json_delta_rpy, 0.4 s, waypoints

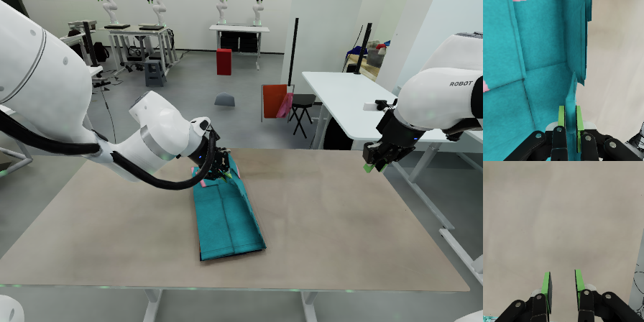R 418 -385 185, 17 4 -98, 16 -99 -1, 34. L 476 33 85, 13 -58 -80, 19 -78 60, 12. Camera -76 6 578, 79 -3 -61, -1 -100 3

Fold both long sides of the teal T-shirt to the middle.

{"right": {"position": {"x": -0.3, "y": 0.0, "z": 0.3}}, "left": {"position": {"x": -5.2, "y": 19.0, "z": -12.4}, "rotation": {"roll": -5.0, "pitch": -1.5, "yaw": -0.3}, "grip": 0.04}}
